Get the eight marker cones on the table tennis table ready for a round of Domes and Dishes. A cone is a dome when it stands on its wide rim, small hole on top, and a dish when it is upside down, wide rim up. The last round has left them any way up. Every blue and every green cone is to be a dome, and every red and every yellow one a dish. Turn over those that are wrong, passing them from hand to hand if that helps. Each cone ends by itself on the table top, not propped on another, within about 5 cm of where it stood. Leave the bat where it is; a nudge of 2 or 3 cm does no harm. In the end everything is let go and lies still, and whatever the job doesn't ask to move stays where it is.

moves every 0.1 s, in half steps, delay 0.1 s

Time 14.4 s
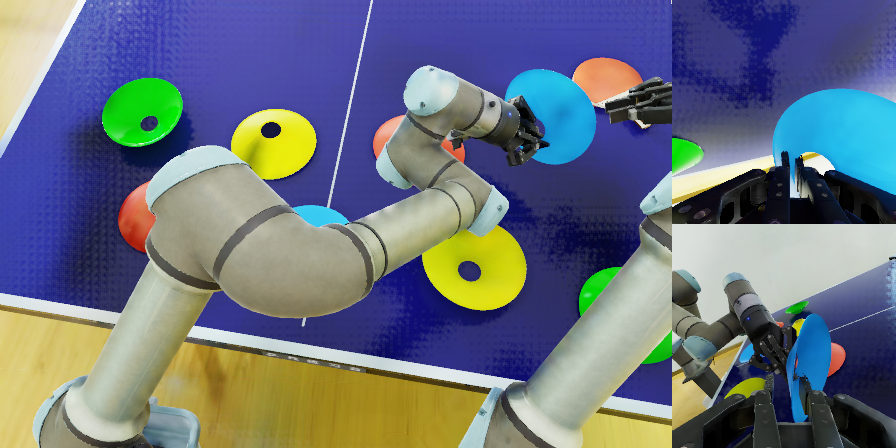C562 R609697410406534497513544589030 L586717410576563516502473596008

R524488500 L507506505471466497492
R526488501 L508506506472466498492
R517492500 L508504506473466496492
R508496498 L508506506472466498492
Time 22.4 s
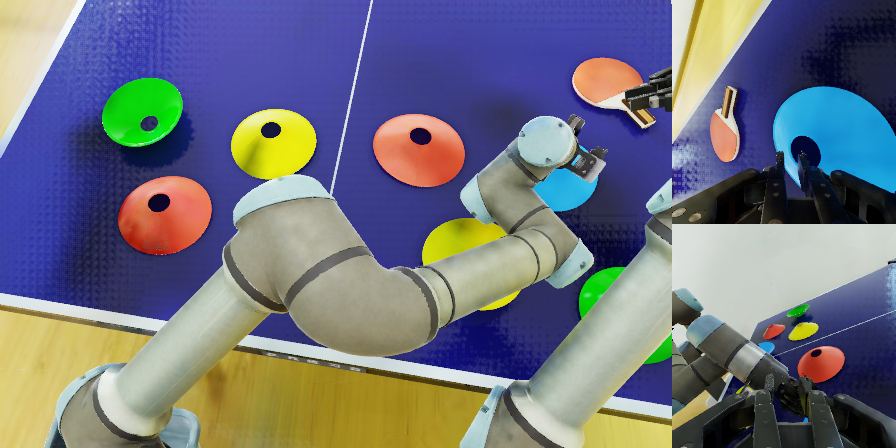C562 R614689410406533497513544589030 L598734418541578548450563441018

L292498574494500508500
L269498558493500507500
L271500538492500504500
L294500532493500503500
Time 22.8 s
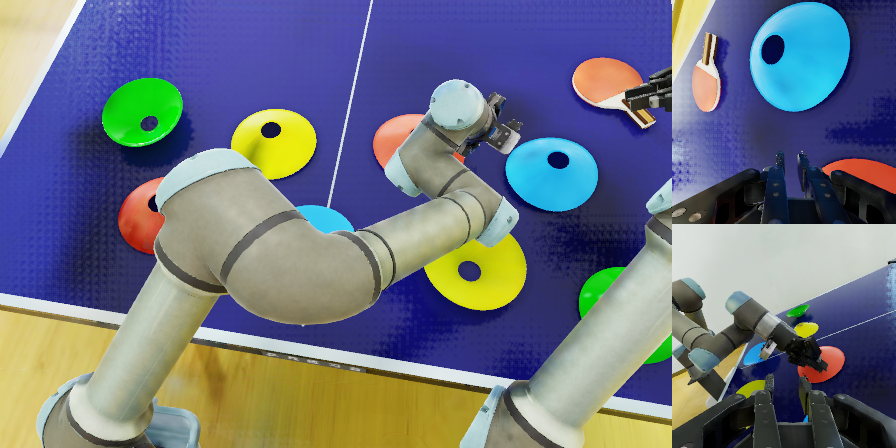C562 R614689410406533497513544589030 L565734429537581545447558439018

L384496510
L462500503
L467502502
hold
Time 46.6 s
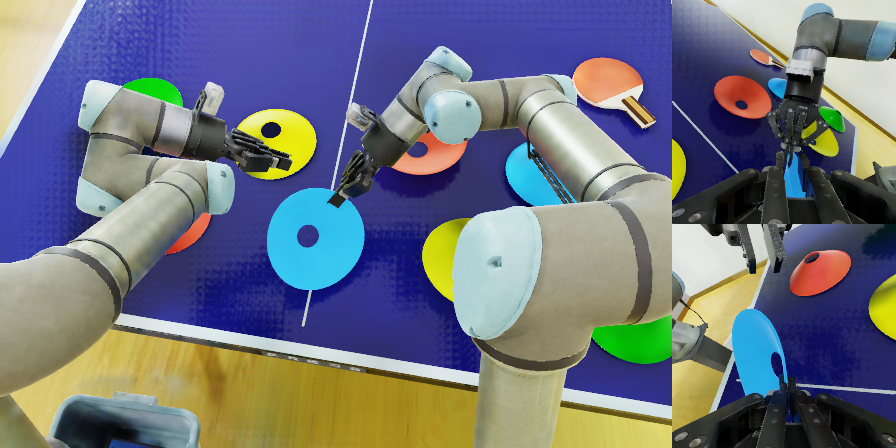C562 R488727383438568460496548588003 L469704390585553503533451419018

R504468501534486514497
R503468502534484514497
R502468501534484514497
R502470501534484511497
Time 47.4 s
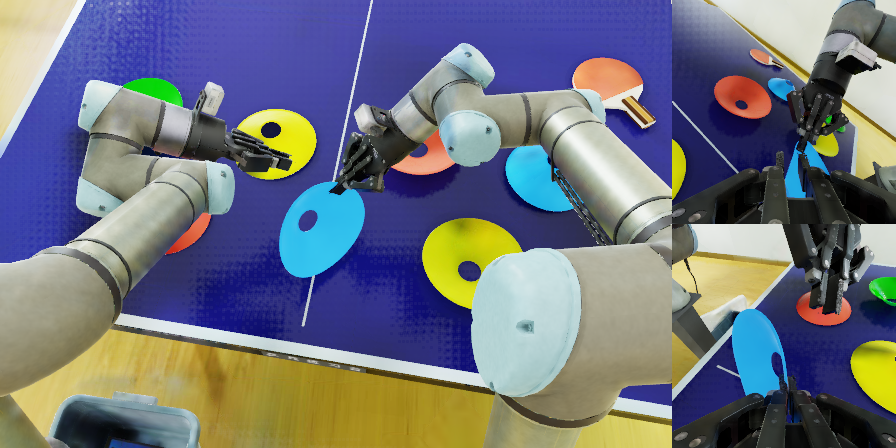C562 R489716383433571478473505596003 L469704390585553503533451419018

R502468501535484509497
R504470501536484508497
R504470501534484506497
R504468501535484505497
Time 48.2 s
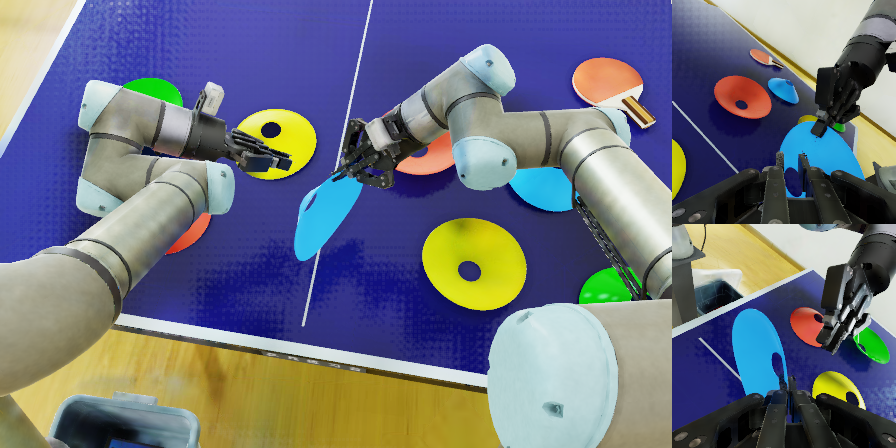C562 R490705384431572496455462581003 L469704390585553503533451419018

R504468501536482500497
R504468501536482500497
R504468501534484499497
R504470501536484498497
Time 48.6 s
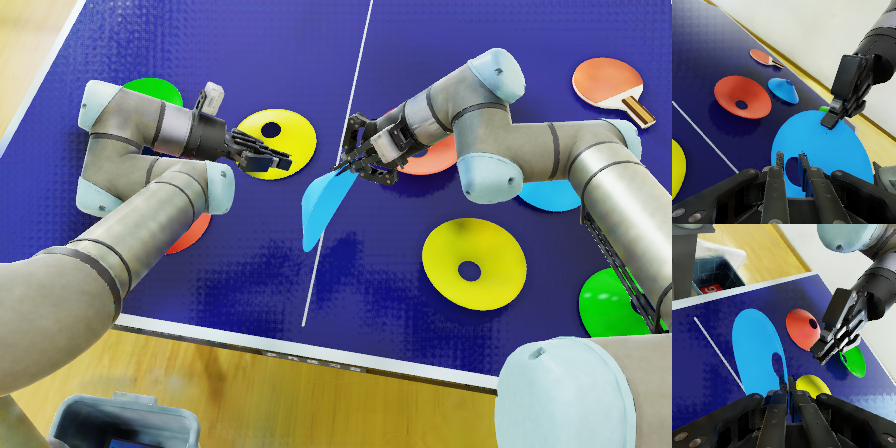C562 R491699384431572504448445565003 L469704390585553503533451419018

R503470499536484498497
R503472499537482496497
R502474501537484496497
R502484501524490497497
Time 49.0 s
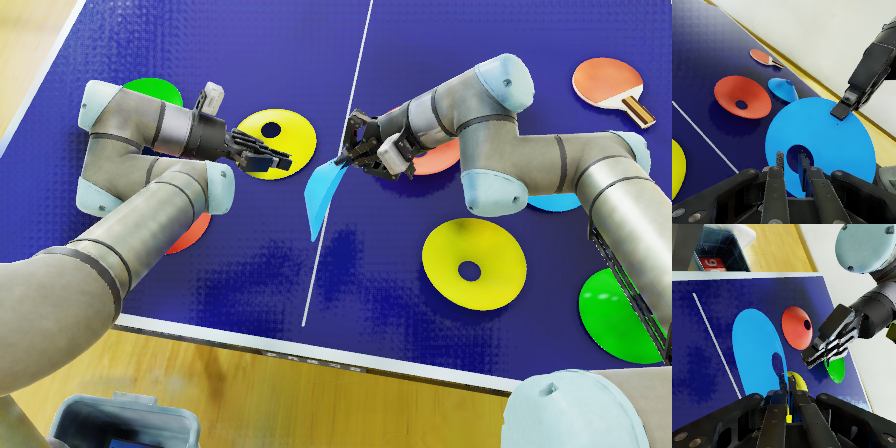C562 R492694384431571514441434546003 L469704390585553503533451419018

R500494500510496500497
hold
hold
hold
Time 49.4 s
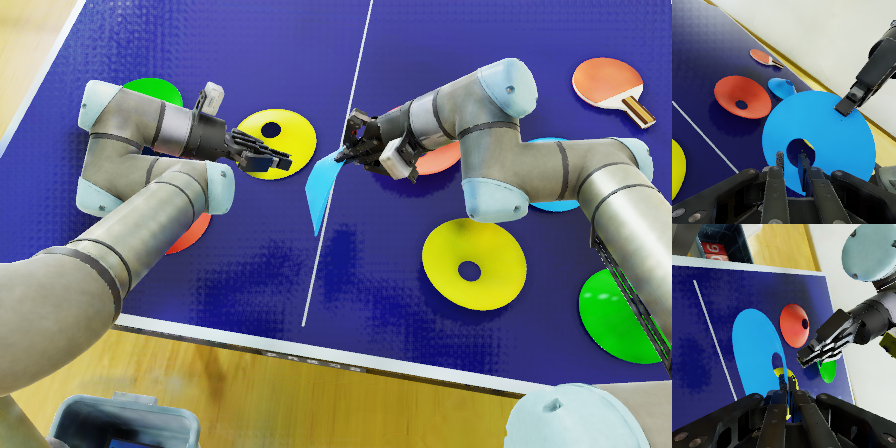C562 R492693384431570517439431539003 L469704390585553503533451419018

hold
L507508500501498503500
L516514498502496504500
L523520499501494506500
L523520499499494504500
L522520500499494504500
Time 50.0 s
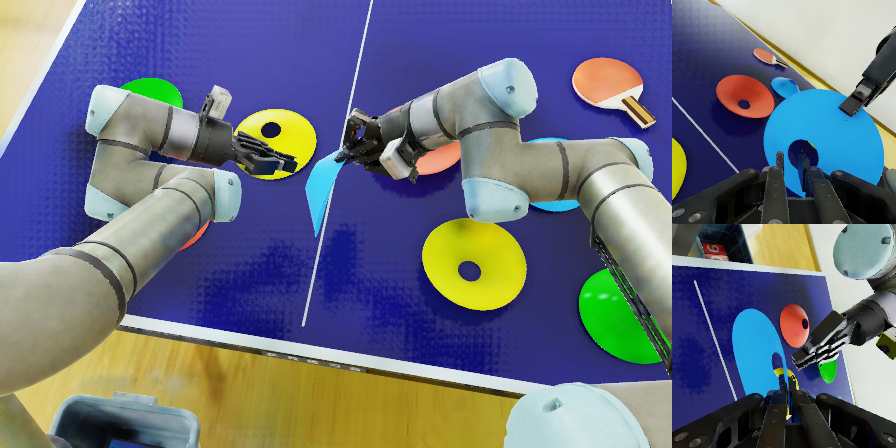C562 R492693384431570517439431539003 L471706390584555506537453420018

L520520499502494504500
L520520499502494504500
L520520499501494506500
L524520500
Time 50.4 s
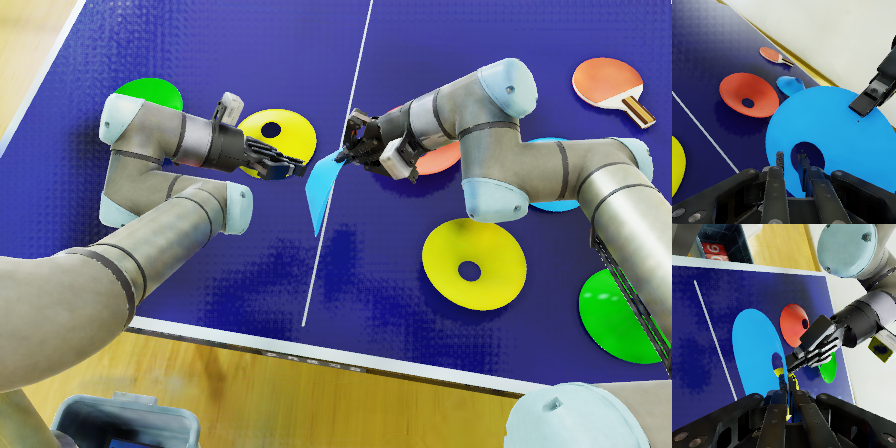C562 R492693384431570517439431539003 L475709390582556510540455421018

L526518501
L525518502
L521516502
L518514502
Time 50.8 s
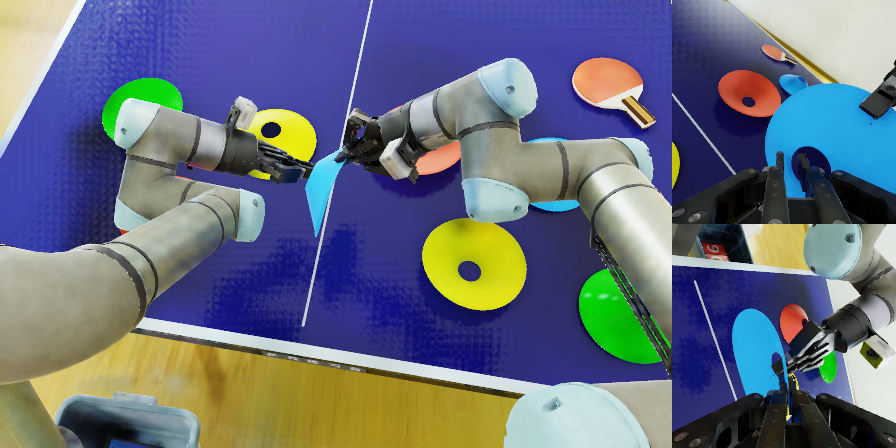C562 R492693384431570517439431539003 L479712390581558511543455421018

L516512501
L512510501500500500482
L508506498500500500482
L506504499500500500483
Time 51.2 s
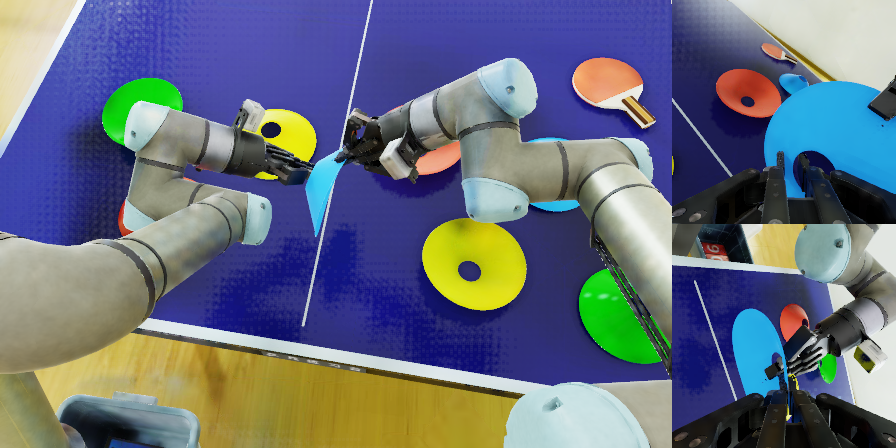C562 R492693384431570517439431539003 L482714391581558511543455421014

L504500498498500499490
L503500499506490509490
L502500501514478519490
R498500499500500500527 L500500500512480518490
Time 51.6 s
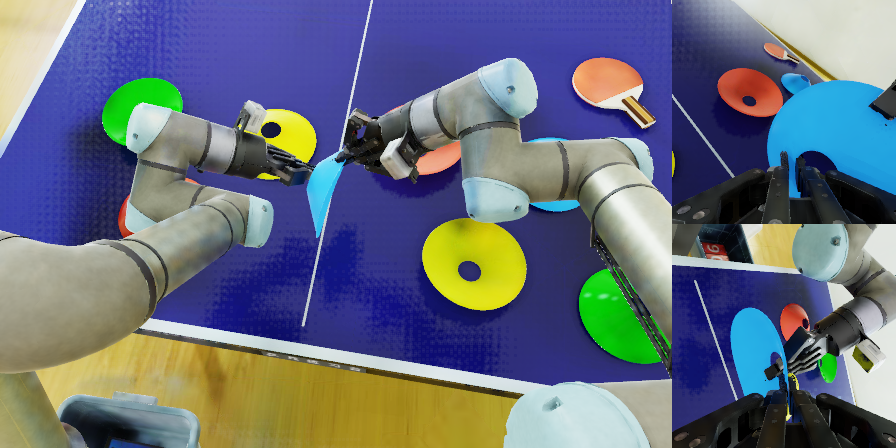C562 R492693384431570517439431539003 L482715391579560515547458422009

R498498499500500500527 L500498500504490508492
R501498498500500500526 L501498498500500500492
R503498499500500500514 L500496500501500498493
R511490498 L500496500
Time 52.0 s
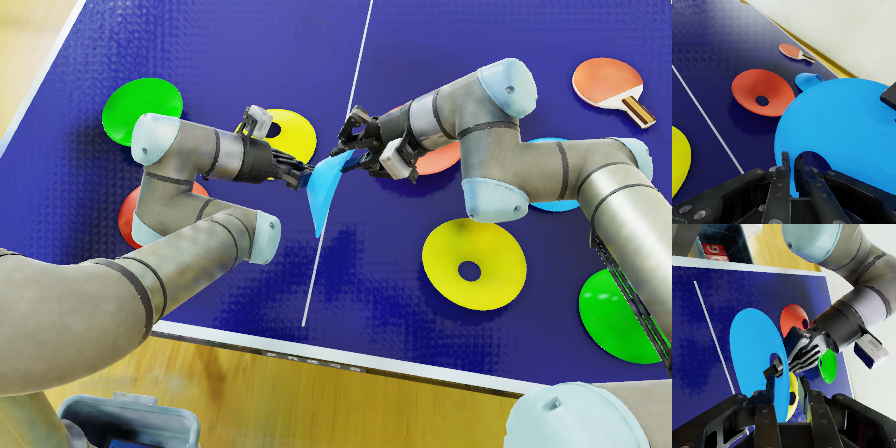C562 R492693384431570517439431539029 L482715391574564522554464424007

R518482495
R523476494
R522476496
R521476497
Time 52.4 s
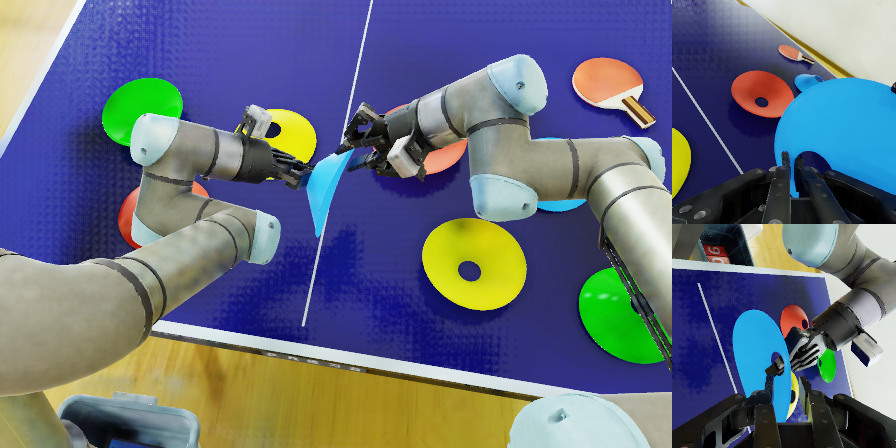C562 R495690383431570516439431539030 L482715391574563522554464424007

R518476498
R517476497 L501504498513510506493
R517476497 L501506496524520511493
R518476498498500499500 L501508491533526515493
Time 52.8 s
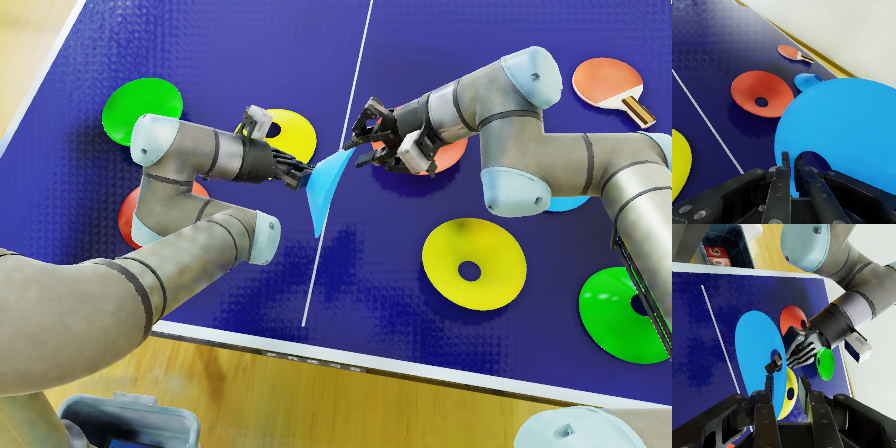C562 R498686382431570516439431539030 L482715391574564522552468421007

R518478498 L500506490533526515493
R518478498 L500508490533526515493
R518478498 L500510490533528515493
R511484498 L501512488532528517493
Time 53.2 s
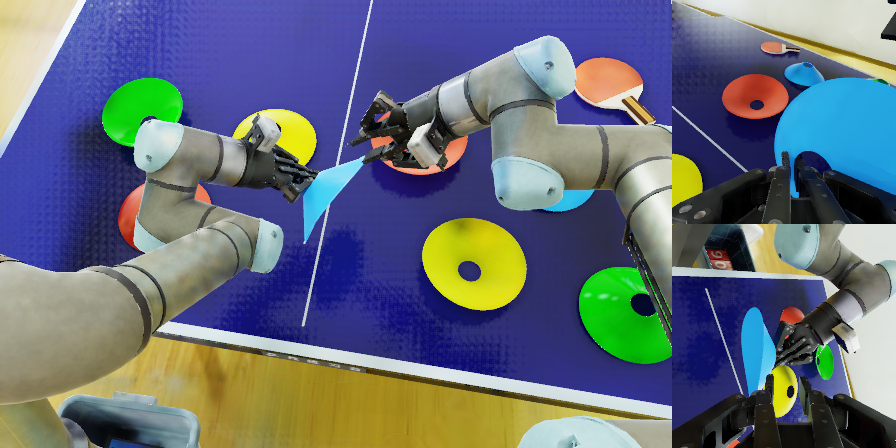C562 R501683382431571516439432540030 L482717389571566524540490409007

R506492499 L501512488532528517493
L501510488532528517493
L501512488533528515493
L500512486533528515493
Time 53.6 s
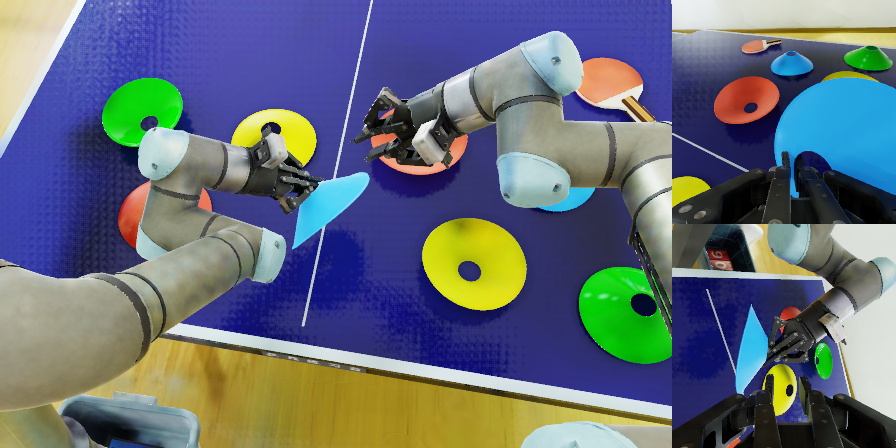C562 R502681382431571516439432540030 L482719387568569525523512403007

L500514486532528517493
L501516484529528517493
L501516484531528519493
L500518483530530516493
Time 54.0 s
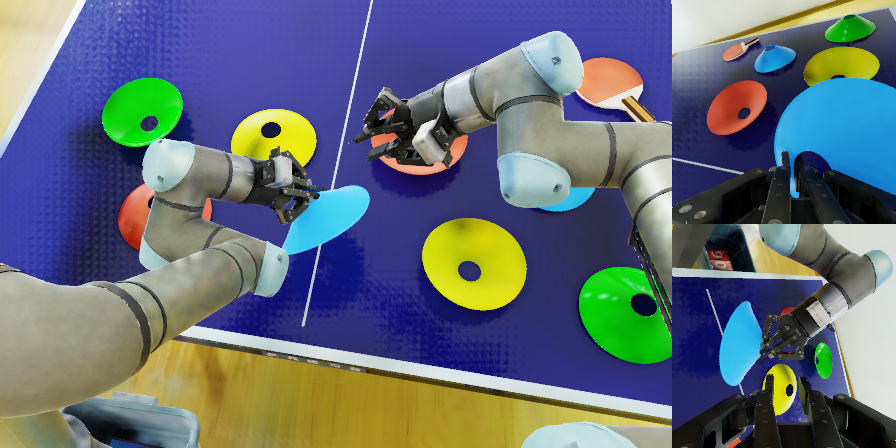C562 R502681382431571516439432540030 L482722384566571527504532405007

L500518483532530517493
L500520483529530517493
L501524481528530519493
L501522481529530517493
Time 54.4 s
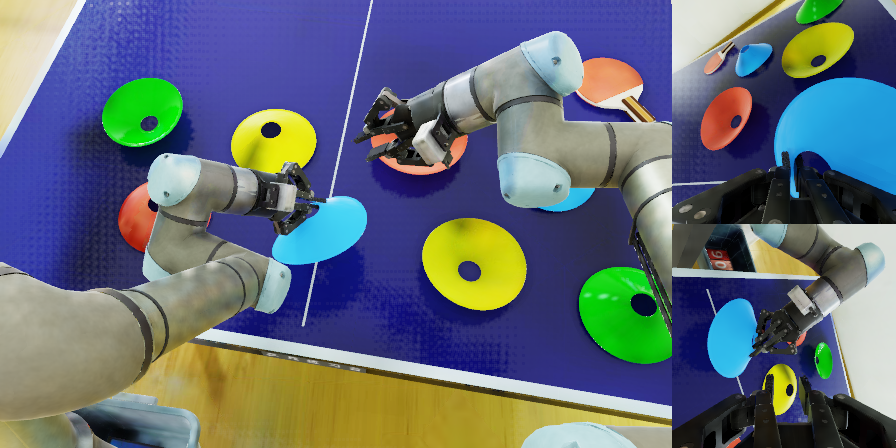C562 R502681382431571516439432540030 L482726381563572528483548414007

L501522481529530517493
L501524481529530517493
L500526483526530518493
L500528483526530518493
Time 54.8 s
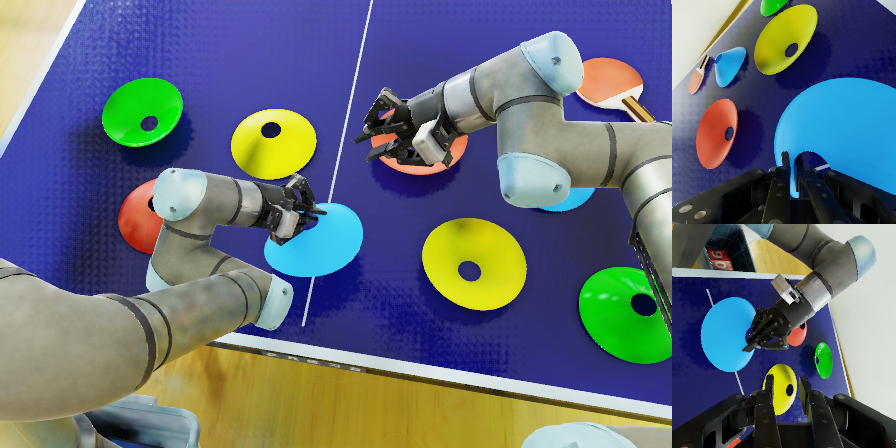C562 R502681382431571516439432540030 L482730378560574530462560430007

L500528483525530520493
L500528483527532521493
L500528486527532521493
L500530486521526515493
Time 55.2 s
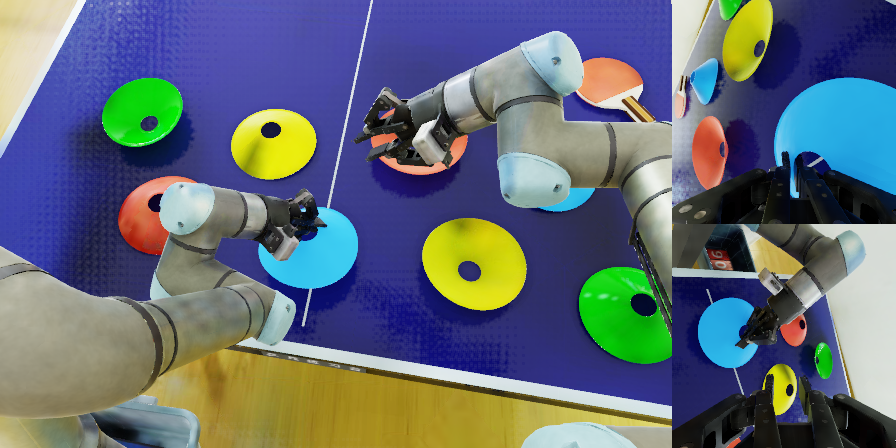C562 R502681382431571516439432540030 L481734375557576531442564449007

L501530488517520511493
L500530490508510506493
L500530493505504503493
L501526496
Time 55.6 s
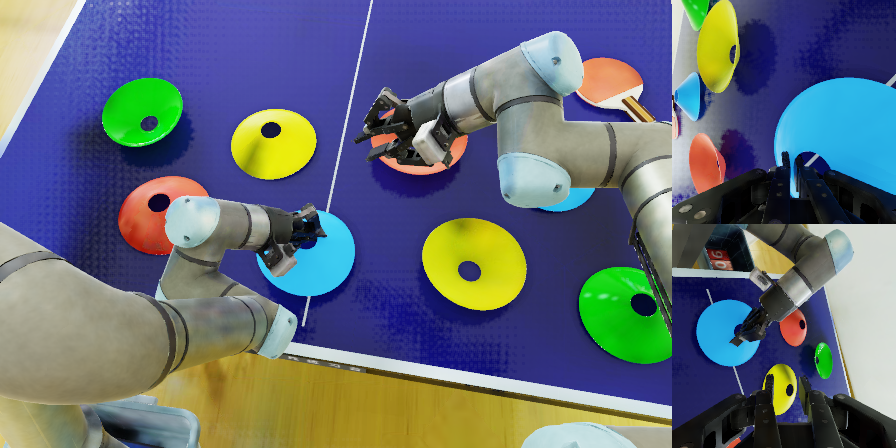C562 R502681382431571516439432540030 L481740373556577532433564462007

L501522498
L500516500497500501514
L500514500497500501511
L498510499500500500511
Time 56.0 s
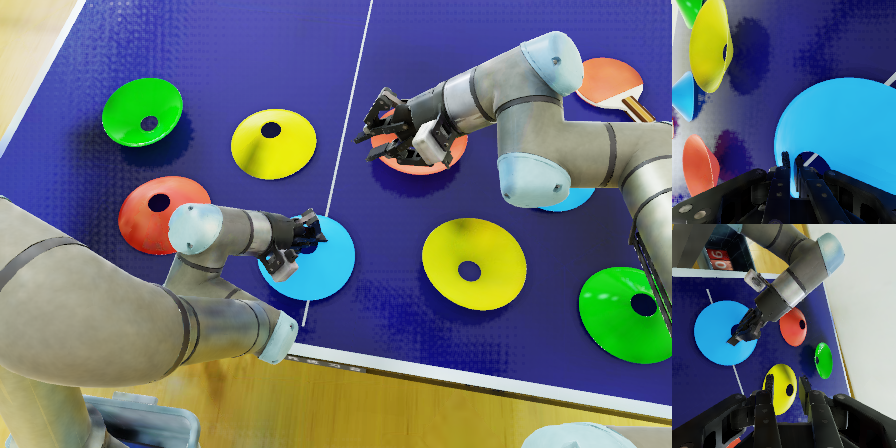C562 R502681382431571516439432540030 L481743372555577532433564462012

L497510501
L492500497
L489490495
L490486493
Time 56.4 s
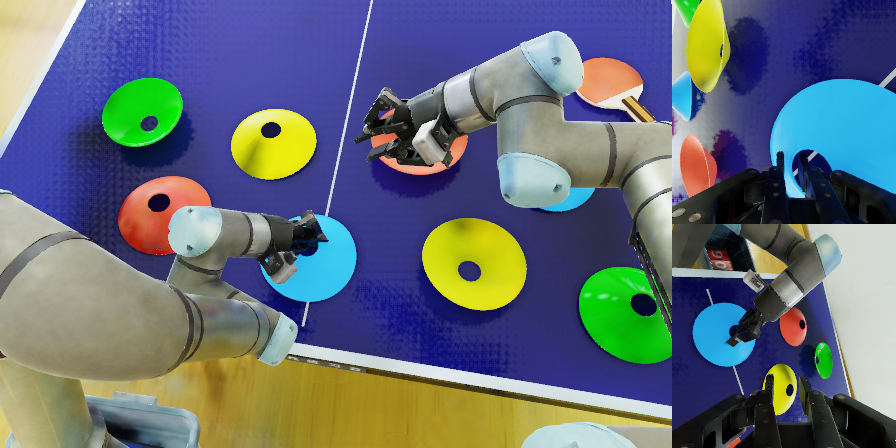C562 R502681382431571516439432540030 L481744372555577532433564462018

L490486493
L490488493
L489484495
L492488497
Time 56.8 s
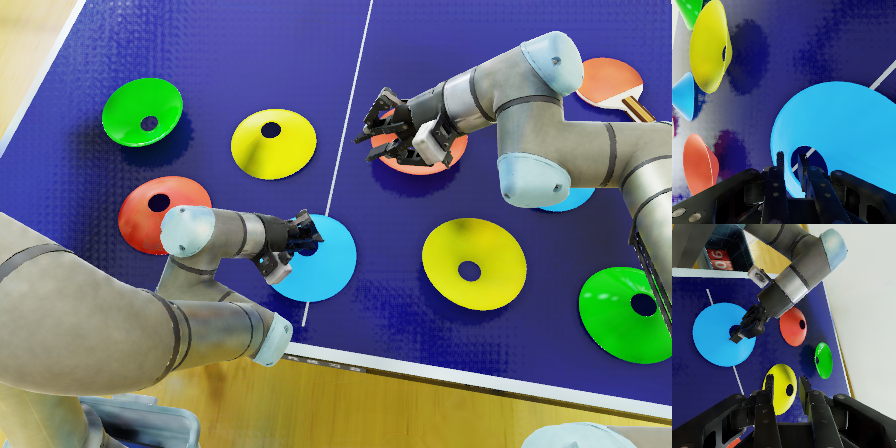C562 R502681382431571516439432540030 L479742371555577532433564462018

R500492500 L492486497
R500486500 L492484494
R500480500 L490478493
R500480500 L488478492
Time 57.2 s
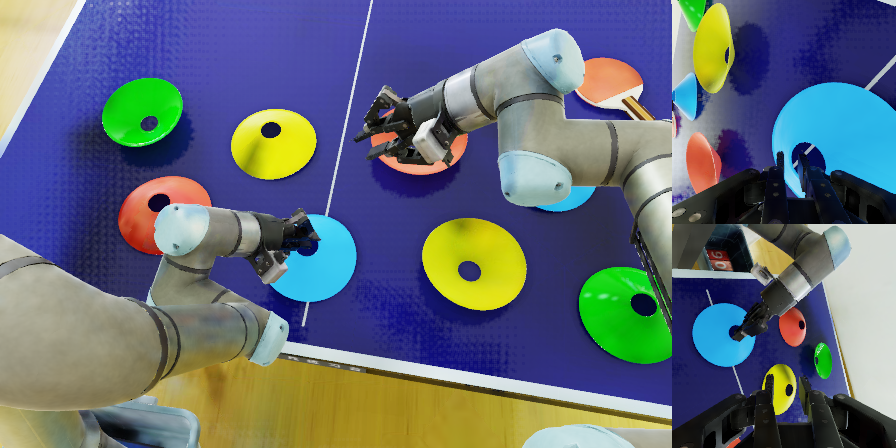C562 R502680381431571516439432540030 L477739370555577532433564462018

R500478500 L487476494
R499478502 L487478494
R501486503 L492484497
R499494502 L497494498
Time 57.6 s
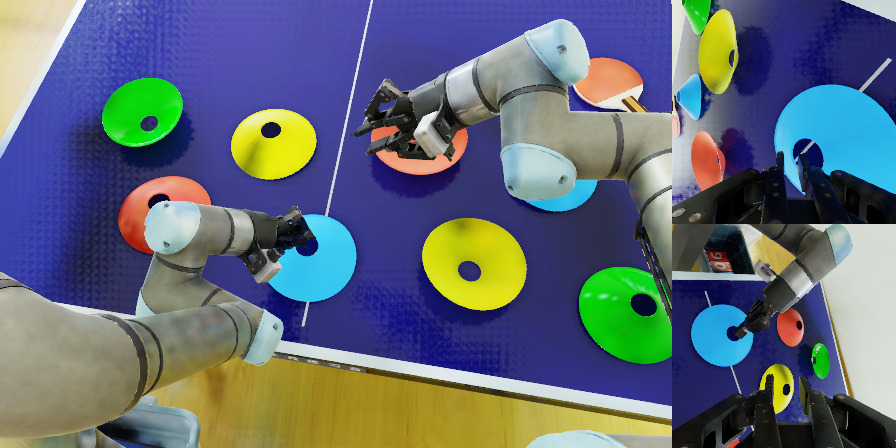C562 R502676382431571516439432540030 L475735369555577532433564462018

hold
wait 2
L484500513499496502500
L437500547496480502500
L367500586495460504500
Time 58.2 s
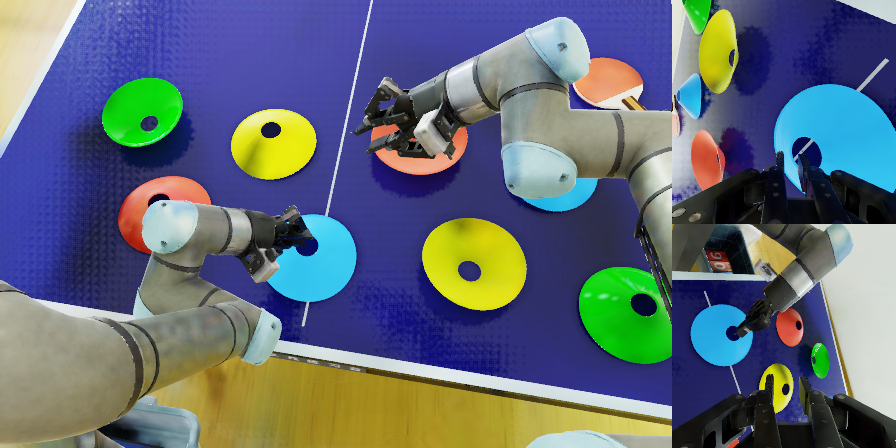C562 R502676382431571516439432540030 L473735370554577533433564461018

L298500612494442505500
L250502611493432507500
L226500594490428508500
L231500564491432506500
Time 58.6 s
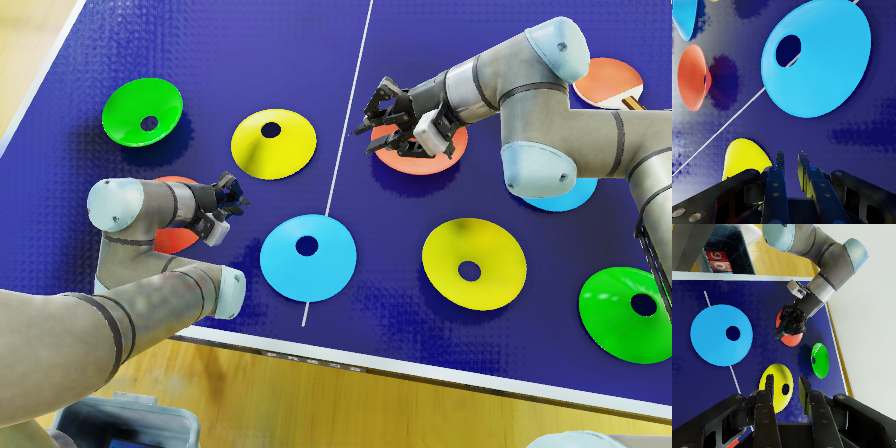C562 R502676382431571516439432540030 L437735388538580546449559437018

L271498535492444504500
L346500513496464502500
L427500504497484501500
L482502502
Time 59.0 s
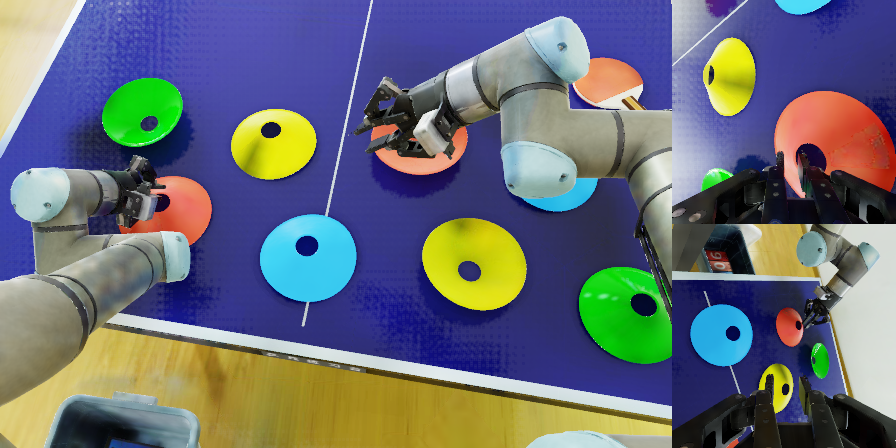C562 R502676382431571516439432540030 L402734394520583552470556423018

hold
hold
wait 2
L502508504500500500507
L504516508500500500507
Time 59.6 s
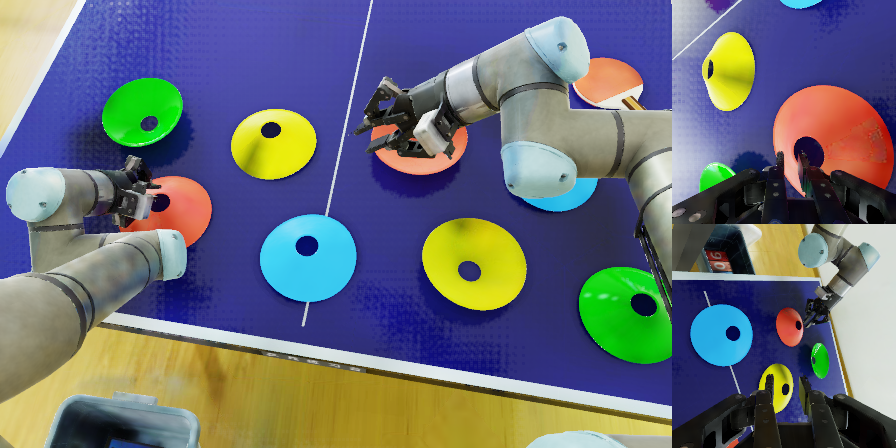C562 R502676382431571516439432540030 L399735395520583552471555422018

L505520511500498500507
L505520511
L505520511
L505522511
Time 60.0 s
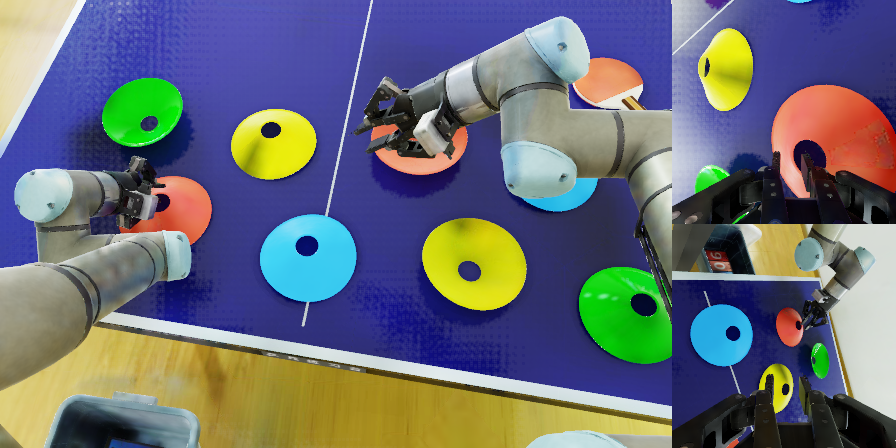C562 R502676382431571516439432540030 L400738396519583552472555422025

L505524513
L504526515
L506524516
L504522515
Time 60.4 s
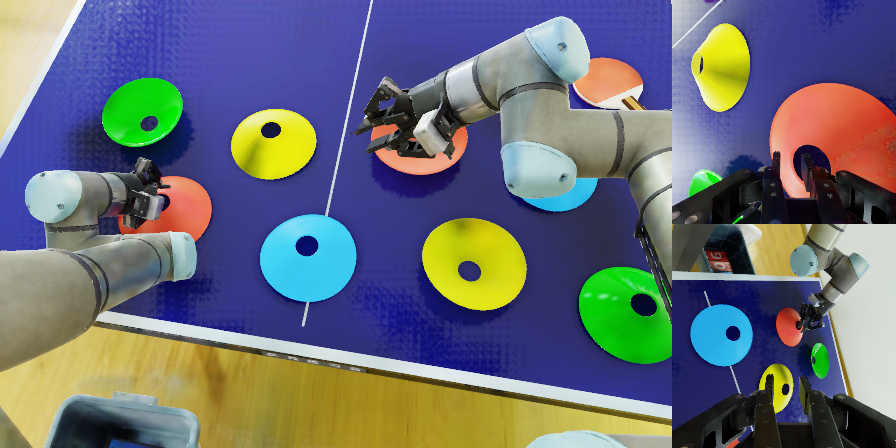C562 R502676382431571516439432540030 L401742398519583552472555422025

L505520513
L504518512
L503512507
L501506506
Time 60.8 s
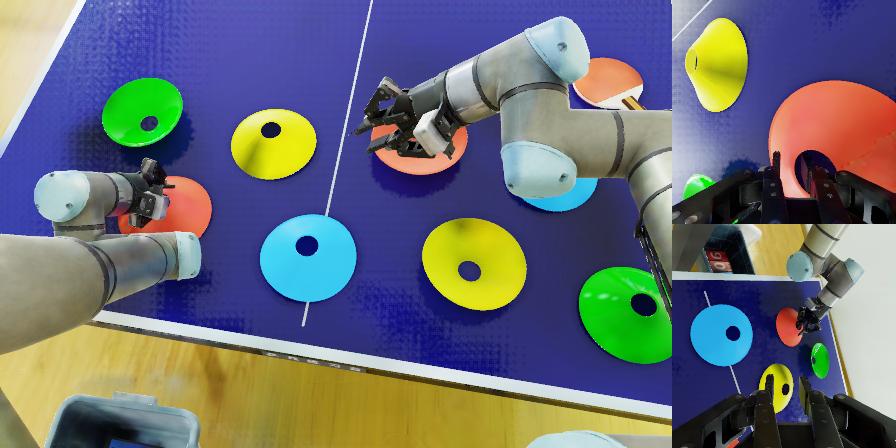C562 R502676382431571516439432540030 L402746400519583552472555422025

L501502503502500501475
L499500502501500503475
L500498500500500500476
L499498497498500499492
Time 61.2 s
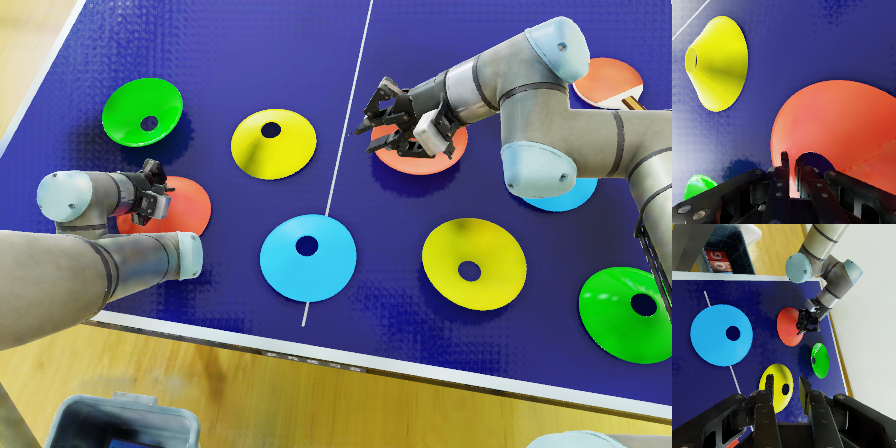C562 R502676382431571516439432540030 L402746401519583552471556422009

L501490498498500499492
L501482498499500502492
L503472499496496495492
L504468501493490488493
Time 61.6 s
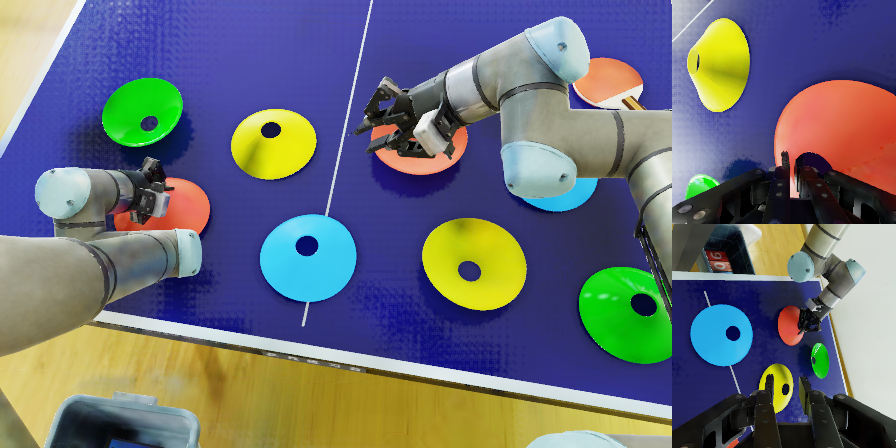C562 R502676382431571516439432540030 L402744401519584551472555421008

L508466503486482478493
L509466501482478473493
L509466501479474471493
L509466501479474471493
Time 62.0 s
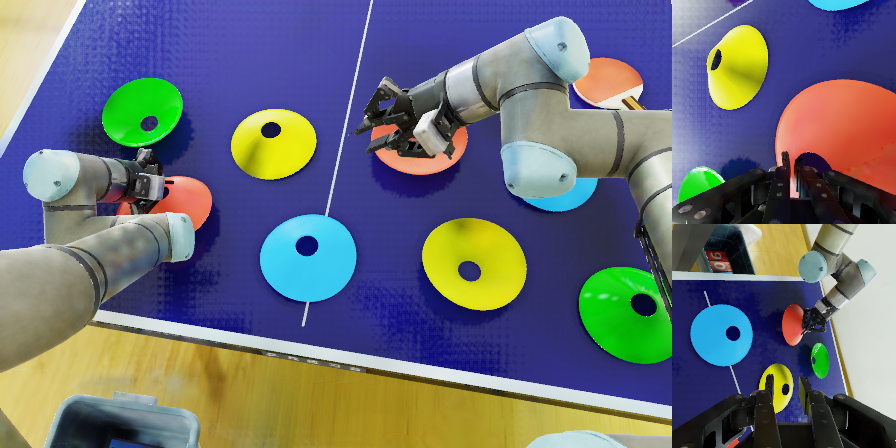C562 R502676382431571516439432540030 L404739401525585546487550414007

L509468501476472474493
L509468501475474473493
L511468502474472475493
L511468502475474473493
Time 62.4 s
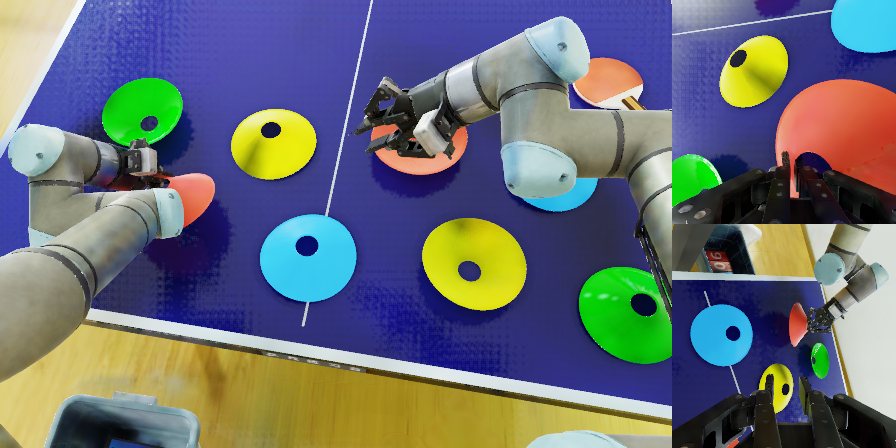C562 R502676382431571516439432540030 L406734401532587538510536407007

L511468502475472476493
L511468502474474478493
L512468503471472478493
L513468502471472478493
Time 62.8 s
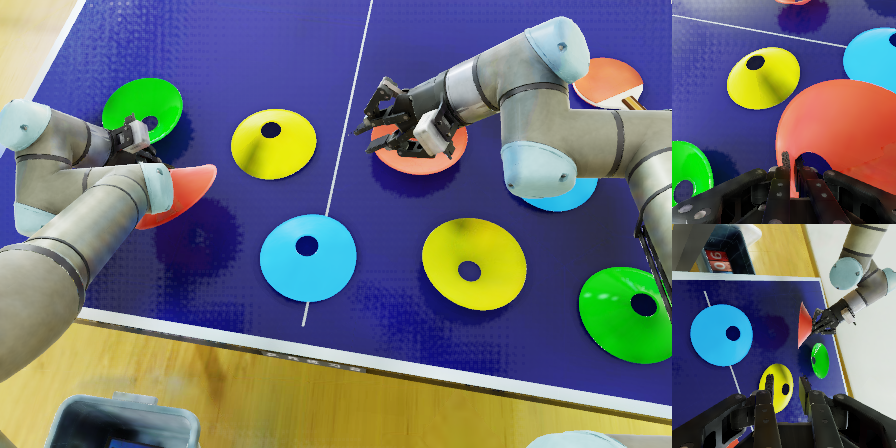C562 R502676382431571516439432540030 L408728402540587529530518406007

L512470501470472480493
L512474501469474481493
L511476502467474480493
L509478501467474480493
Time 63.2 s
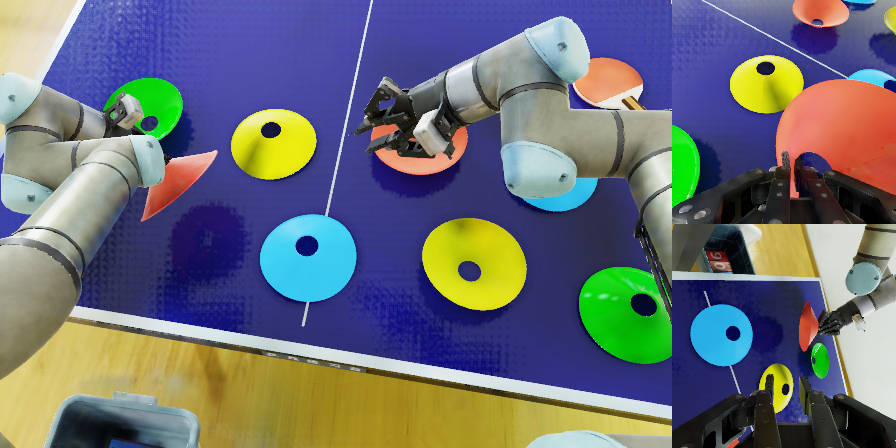C562 R502676382431571516439432540030 L410723402547586520546495412007

L509480501468474483493
L507482500467474485493
L507484500466474486493
L507486500464474485493
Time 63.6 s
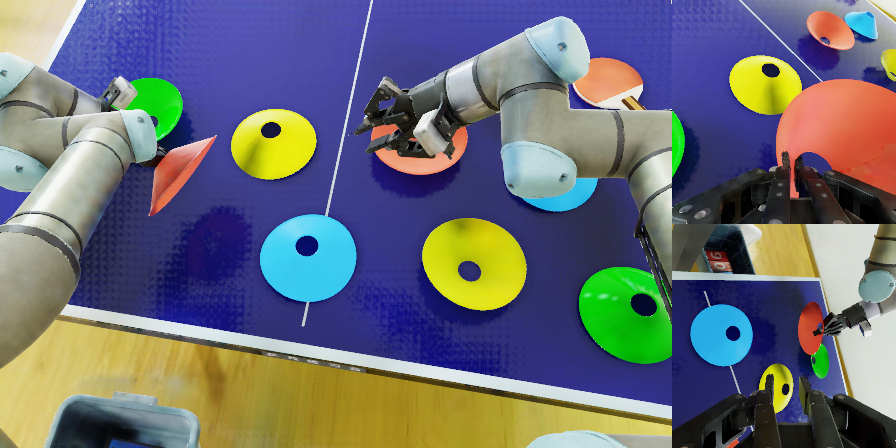C562 R502676382431571516439432540030 L412720402553584510558473424007

L507486500465474488493
L504488501465474488493
L502492501477484494493
L500498500489494498493
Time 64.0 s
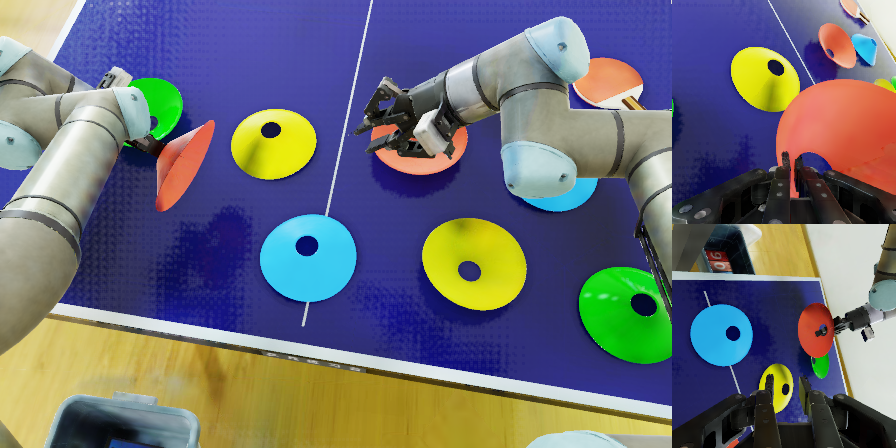C562 R502676382431571516439432540030 L413717402559581501566453442007

hold
hold
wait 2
R487500508
R449500528499500497500
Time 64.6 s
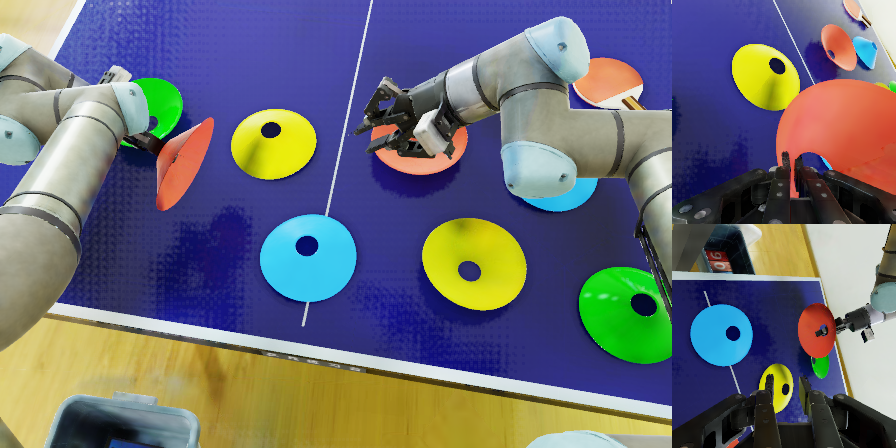C562 R501676382431571516439432540030 L413717402559581500567451444007

R391500554499500494500
R330504568
R282512567
R256522549
